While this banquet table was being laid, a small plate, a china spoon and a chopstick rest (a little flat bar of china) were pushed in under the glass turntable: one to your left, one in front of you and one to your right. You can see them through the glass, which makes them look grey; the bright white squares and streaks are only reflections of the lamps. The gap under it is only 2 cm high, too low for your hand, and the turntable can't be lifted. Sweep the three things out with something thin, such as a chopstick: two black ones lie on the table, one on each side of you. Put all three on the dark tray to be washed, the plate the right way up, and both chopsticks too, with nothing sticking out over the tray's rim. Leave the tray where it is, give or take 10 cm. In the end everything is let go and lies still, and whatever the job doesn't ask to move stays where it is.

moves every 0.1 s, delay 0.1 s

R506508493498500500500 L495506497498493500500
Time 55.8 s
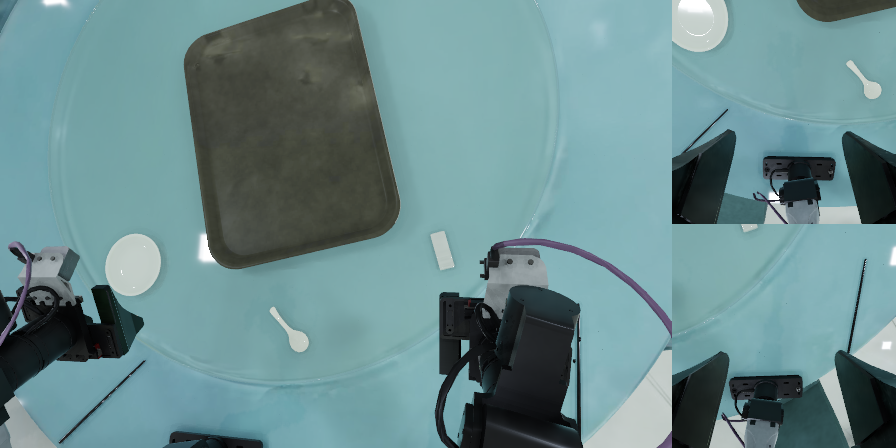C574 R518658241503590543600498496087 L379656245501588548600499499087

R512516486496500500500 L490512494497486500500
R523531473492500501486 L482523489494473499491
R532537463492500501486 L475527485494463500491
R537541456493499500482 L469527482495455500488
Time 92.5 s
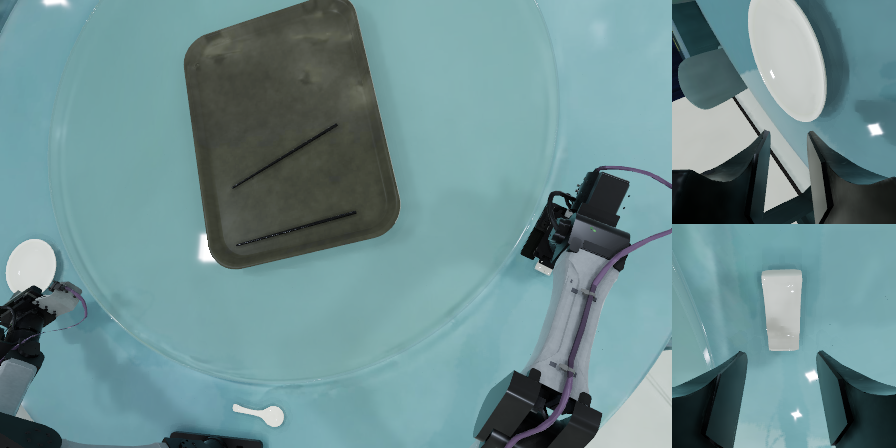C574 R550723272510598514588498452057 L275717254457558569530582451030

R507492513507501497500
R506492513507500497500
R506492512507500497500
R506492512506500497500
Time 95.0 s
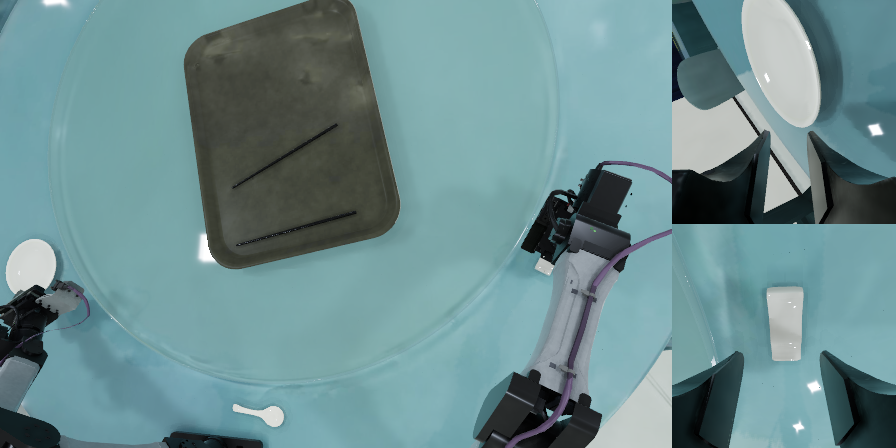C574 R551722275512597519587499451062 L274720255457557570530582451030

R507511504 L502508501
R506512503 L503510500
R506514502 L504512500
R506515501 L504512500
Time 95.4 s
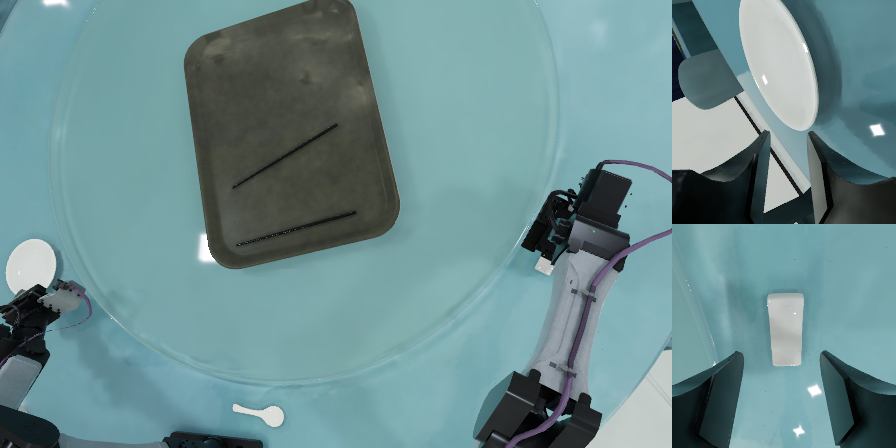C574 R552723276512597520587499451062 L273721255456557570530582452030

R505516501 L505514499
R506516502 L506515499
R506516502 L506514498
R505518501 L507515498
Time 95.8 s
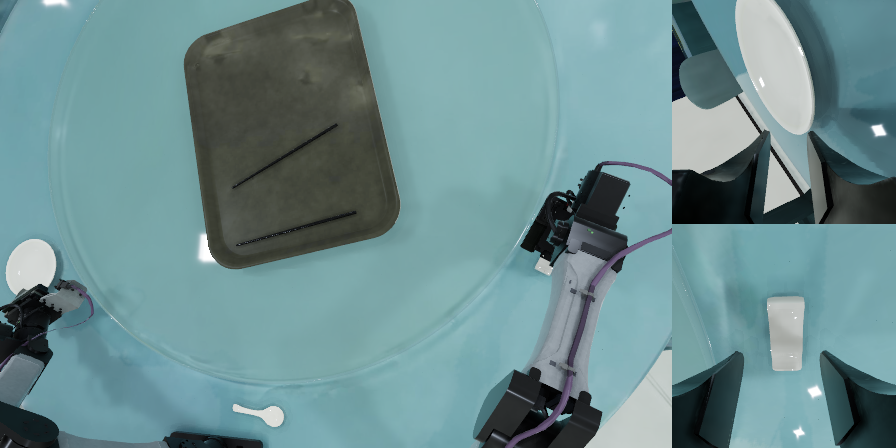C574 R552724276513597521587499451062 L272723255456556570529583452030

R505519501 L507517498
R505519501 L508517497
R505520501 L509519497
R505522501 L509519497
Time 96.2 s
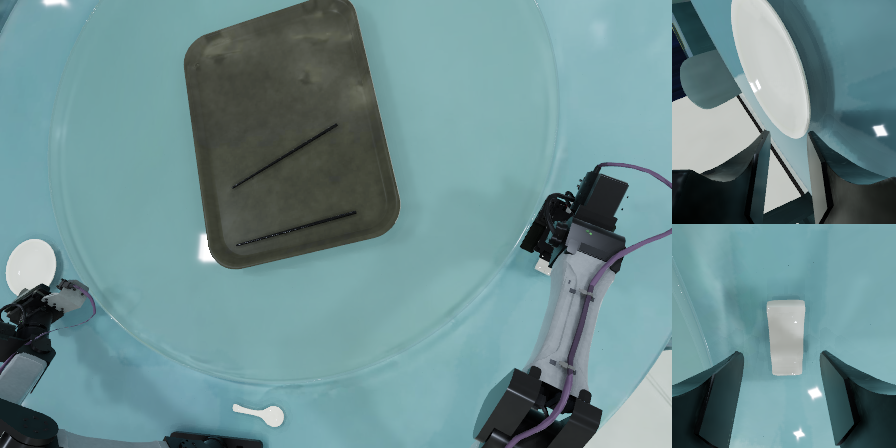C574 R552726276513597522587499451062 L272724256455555570528583452030

R505523500 L509518497
R505523500 L509519496499500497500
R505525500 L510520496499500497500
R505526499 L509519496499500497500
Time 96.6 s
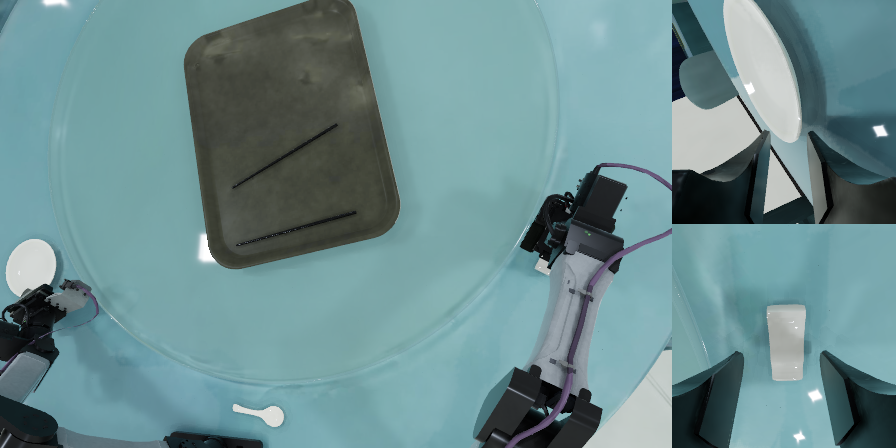C574 R552727276513597522587499451062 L272726256455555570528583453030

R505527499 L509519497498500497500
R504528499 L509519497499500497500
R504528499 L510520496498500497500
R504526498 L510520495498500496500
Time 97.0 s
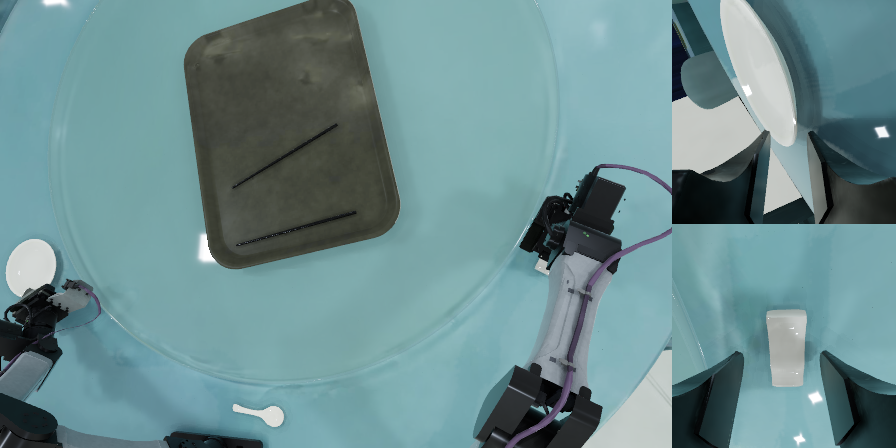C574 R552728277513596523587499451062 L272727256455554571527584453030

R500500500500500500500 L500500500500500500500
R500500500 L500500500
hold
hold
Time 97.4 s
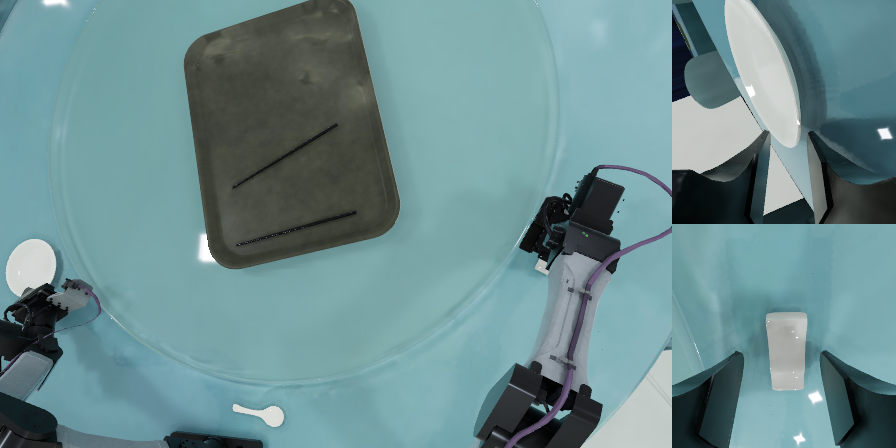C574 R552729277513596523587499451062 L271726257455553572526585454030

R501503498499500501500 L501502499
R502506496498500501500 L502502499
R502507496 L502502499
R503509496498500501500 L502503499
R503512496 L502503499
R503513496 L502503499
R502517495497500501500 L501503499
R502520495497500501500 L502502499
R502521495497500501500 L501502499
R503523495497500501500 L502503499
R504524497 L502503499
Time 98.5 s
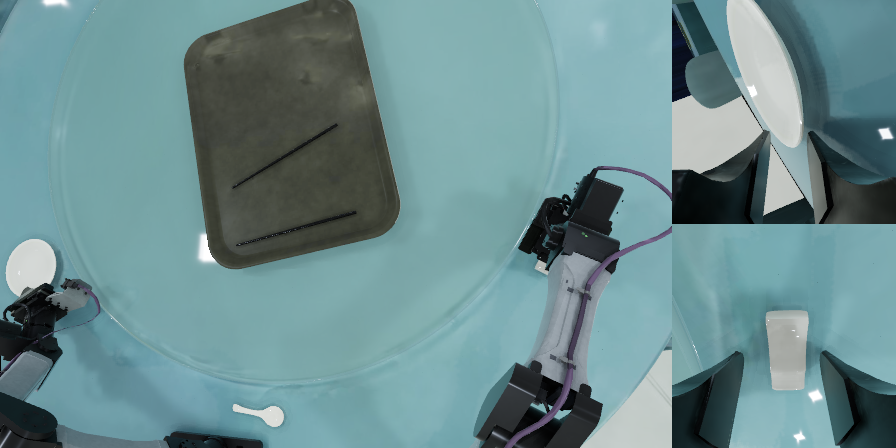C574 R552730276513597522587500452062 L271726257455553572526585454030

R504525497 L502503499
R500500500500500500500 L502503499
L501503499
L501502499
L501503499
R500500500500500500460 L500502504
R500500500500500500460 L499502508498500498500
R500500500500500500460 L497502512497500497500
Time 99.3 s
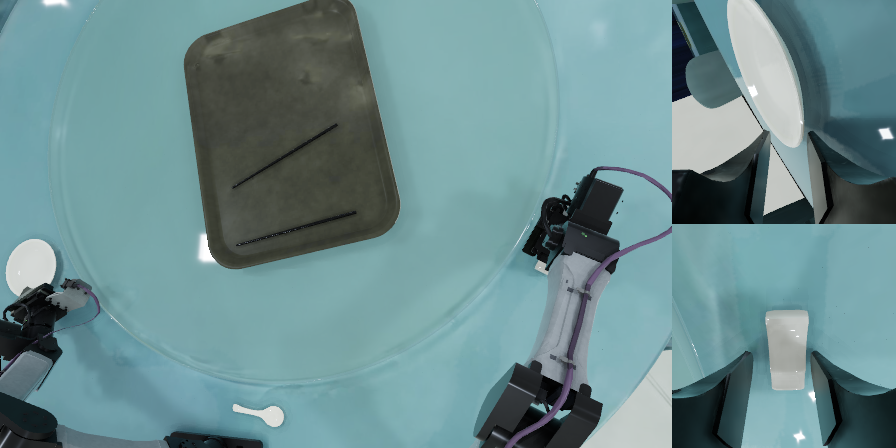C574 R552730276513597522587500452028 L270726257454552572526585455030

R500500500500500500473 L498504514496499495500
R500491500500500500474 L499506515496499495500
R501482500499500500474 L501505517496499495500
R501470501 L503505513497499496470
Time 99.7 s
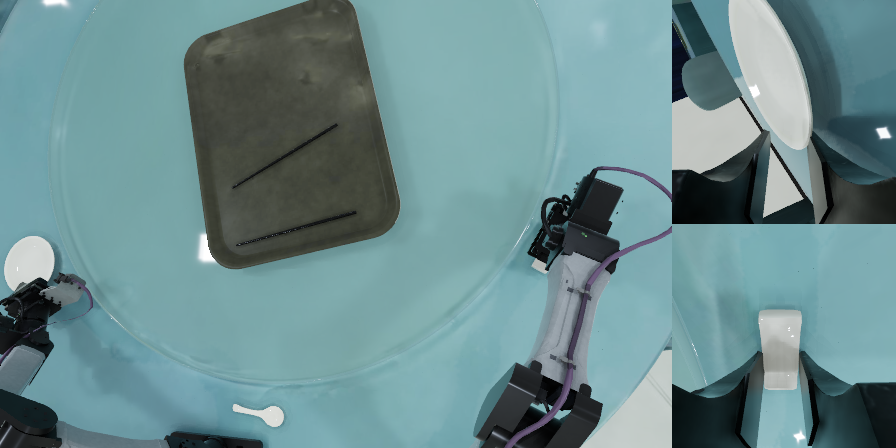C574 R551729276512597521587499452028 L268726261456555571528583452030

R501460502 L504505508497499496470
R500459500 L505504504498498497485
R499461497498500500490 L503503502499498498500
R499471496 L502492503
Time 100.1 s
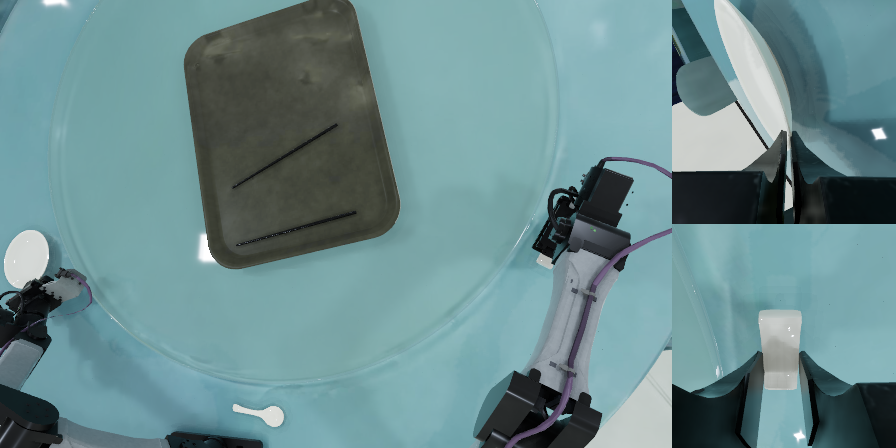C574 R552720277513597522587500452028 L268727262457557570529582451003

R499481495 L502483503
R498490494 L502471503
R498493495 L502460503
R500492498 L503460502
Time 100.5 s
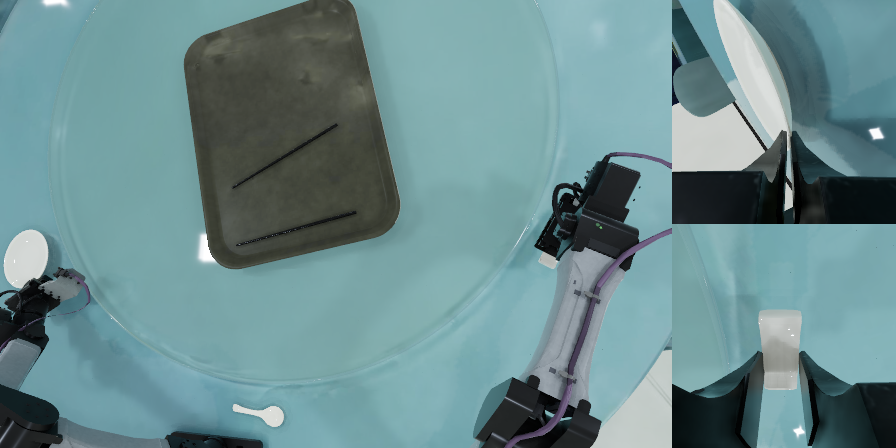C574 R552717277512597520587499452028 L268726262459559569531581450003

R501492499 L503453502
R501492499 L501448504502498503498
R501492500 L499444506503498505498
R501492500 L497442507504499506498
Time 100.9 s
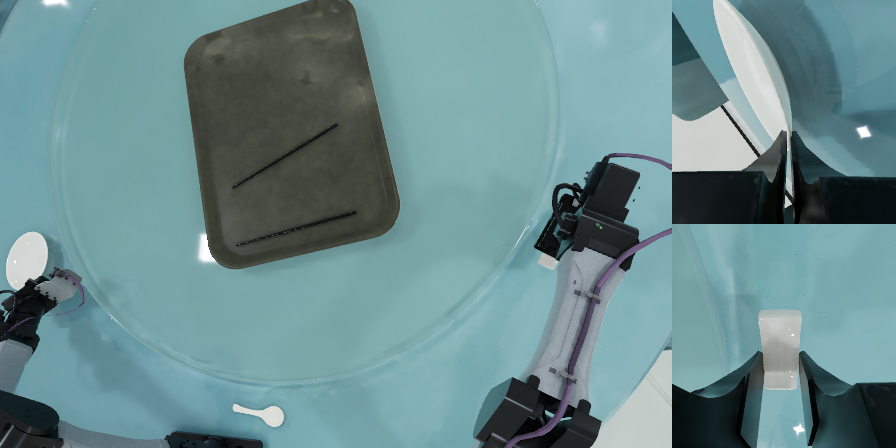C574 R552717276512597520587499452028 L270724261461564567536577447003

R501492500 L497442508505499507498
R502492500 L497444508505499507498
R502492500 L497446508505499507498
R502492500 L497447508505499507498
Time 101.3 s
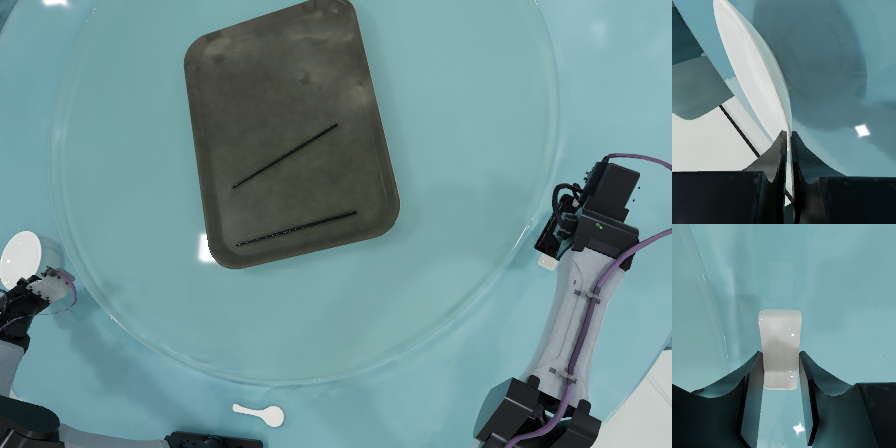C574 R552717276512597520587499452028 L269720261462564566536577447003

R501492501 L497446508505499507498
R501492501 L497445508506499508498
R501492501 L497447508506499508498
R502492501 L497450508506499508498
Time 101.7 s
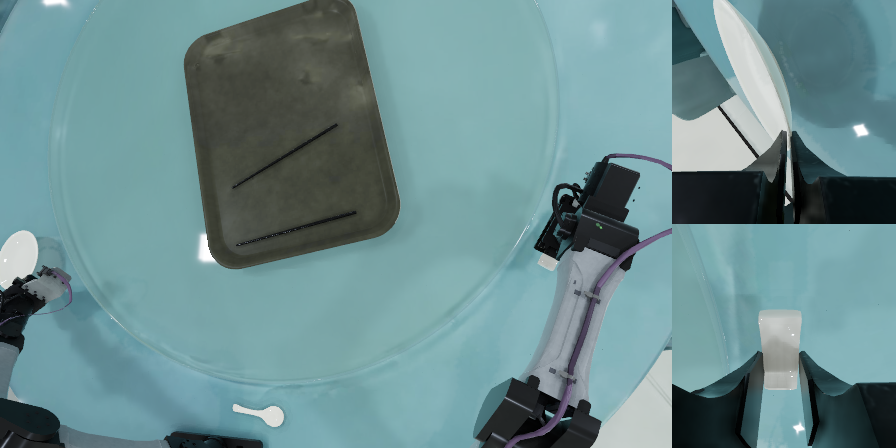C574 R552717276512597520587499452028 L269718261462564566537576447003

R502492501 L497452508506499508498
R501492501 L497453508506499508498
R501492501 L497453508506499508498
R501492501 L497453508506499508498
R502492501 L497453508506499508498
R502492501 L497453508506499508498
R501492501 L496453508506499508498
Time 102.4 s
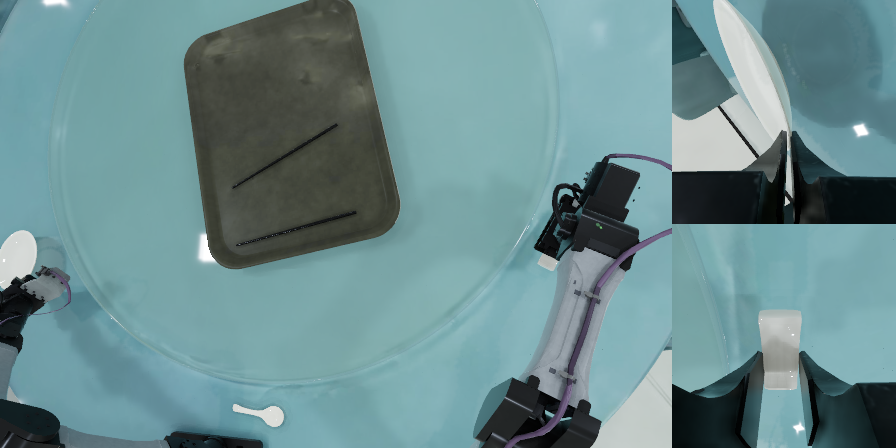C574 R552717276512597519587499452028 L269717261462564566537576447003

R501492501 L496456508506500508498
R501492501 L496465507504500507498
R502492501 L498478504503499505498
R501492501 L499485502502499503498
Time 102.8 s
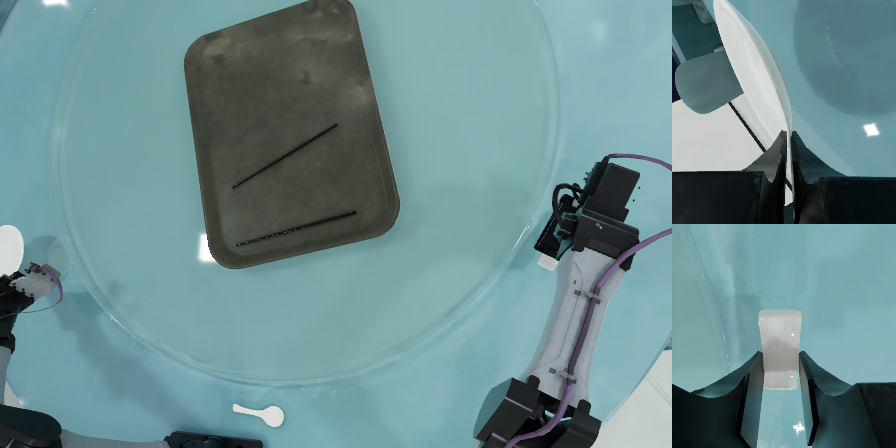C574 R552717276512597519587499452028 L269709262459561568533580449003

R501492501 L499486502502500503498
R501492501 L499486502502500503498
R502492501 L499485502502500503498
R502492501 L499485502502500503498
R502492501 L499485502502500503498
R501492501 L499486502502500503498
R501492501 L499485502502500503498
R501493501 L499486502502500503498
R501493501 L499486502502500503498
R501493501 L499486502502500503498
R501493501 L499486502502500503498
R501493501 L499486502502500503498
R501494501 L499487502502500503498
R501495501 L499490502
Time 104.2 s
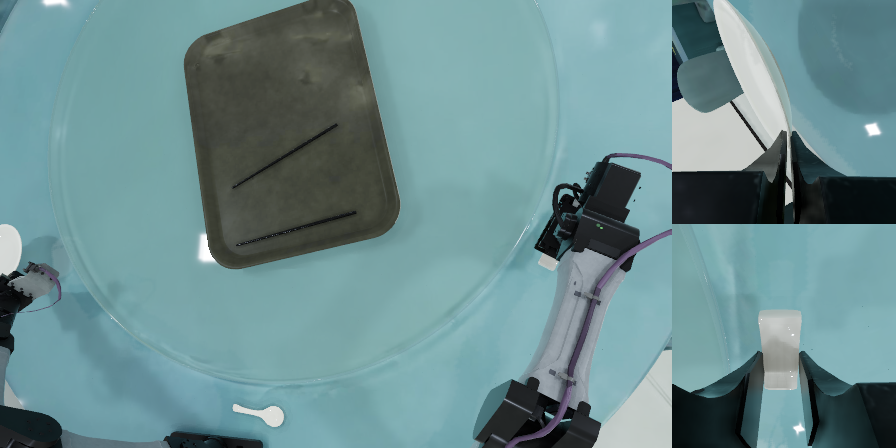C574 R552716276512597520587499452028 L269708262458560568533580450003

R501498501 L499496501
hold
hold
hold
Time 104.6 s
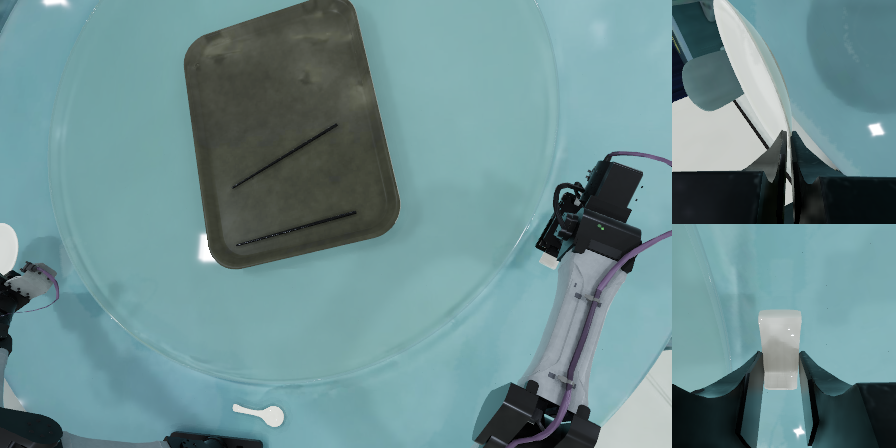C574 R552714277512597521587499452028 L269706262458559569532581450003

hold
R500490500 L501490502
R499478500 L503480503
R478476509502504503490 L523480514501506501498
R456482514502508506490 L543484525501512501498
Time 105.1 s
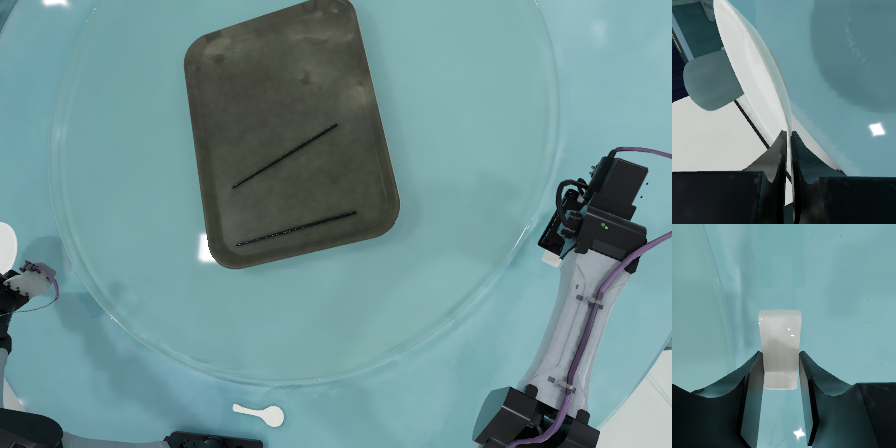C574 R552708278513596524587500450028 L269703264457558570530582451003

R430494520503511510490 L560494533500516500498
R416498527504513511490 L571509535499519498498
R413499531507516512490 L572518535499521497498
R415502530507518513490 L569518533499521498498
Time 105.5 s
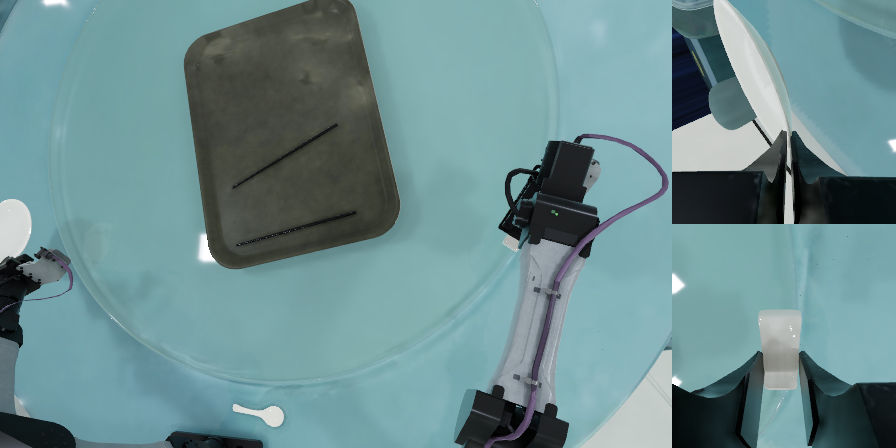C574 R529705285508596526582508444028 L289699276468557576522582448003

R418506530508519513490 L567512533501521499498
R420506535510520512490 L567506535502521501498
R420505538511520511490 L568503536503522501498
R420504541513520511490 L569504536503522501498
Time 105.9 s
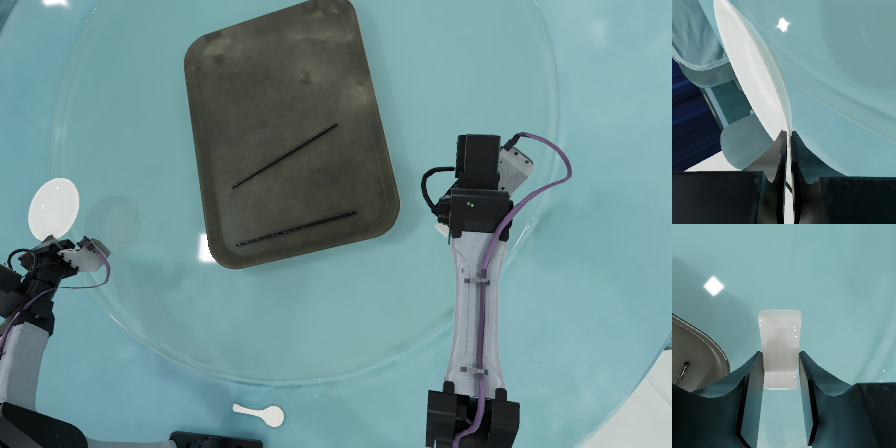C574 R502705292502595530572520433028 L309701287484557580513582444003

R420505543513520510490 L569507534502522500498
R423506547513521509490 L569509532502522500498
R427510549513521508490 L569509532502522499498
R431518548511521507490 L569511532501522499498
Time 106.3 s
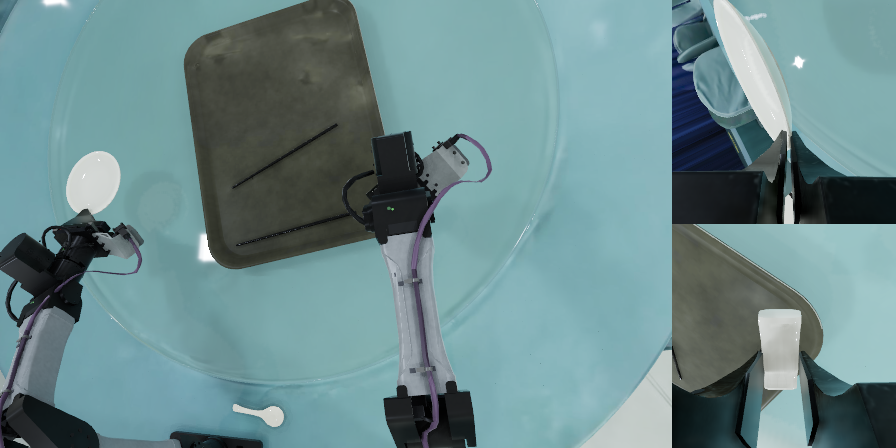C574 R474700301497591542559536428028 L330700300499555584501584445003

R439526542509519506490 L568513532501522499498
R444527540509518505490 L568515534500522499498
R461530532507515503490 L566515537501522499498
R475532528506512502490 L566519539500522499498
